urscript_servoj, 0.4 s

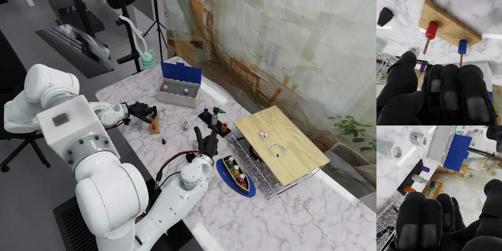R joints -109 -80 84 -114 -16 5 19, 408 -53 228, 25 95 21, -90 15 41, 57, tips -15 -110 196, 7 -171 202, 11 -119 114, 15 -111 103, 21 -115 96. L joints 137 -57 -91 -121 50 11 4, 312 239 99, 30 -57 -77, 89 46 0, 29, tips -29 137 201, -21 164 200, -11 118 119, -7 114 105, 2 117 92. Camera 42 -428 964, 37 47 -80, 79 -61 0
servoj([-1.8986, -1.3980, 1.4631, -1.9961, -0.2854, 0.0956, 0.3376]) # right
rq_move(97) # right
set_thumb([-0.015, -0.110, 0.196]) # right
set_index([0.007, -0.171, 0.202]) # right
set_middle([0.011, -0.119, 0.114]) # right
set_ring([0.015, -0.111, 0.103]) # right
set_little([0.021, -0.115, 0.096]) # right
servoj([2.3944, -0.9997, -1.5948, -2.1201, 0.8792, 0.1896, 0.0721]) # left
rq_move(175) # left
set_thumb([-0.029, 0.137, 0.201]) # left
set_index([-0.021, 0.164, 0.200]) # left
set_middle([-0.011, 0.118, 0.119]) # left
set_ring([-0.007, 0.114, 0.105]) # left
set_little([0.002, 0.117, 0.092]) # left

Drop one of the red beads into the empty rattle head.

rq_move(89) # right
set_index([0.008, -0.171, 0.202]) # right
servoj([2.3823, -1.0082, -1.5738, -2.0979, 0.8876, 0.1898, 0.0877]) # left
rq_move(166) # left
set_thumb([-0.028, 0.137, 0.200]) # left
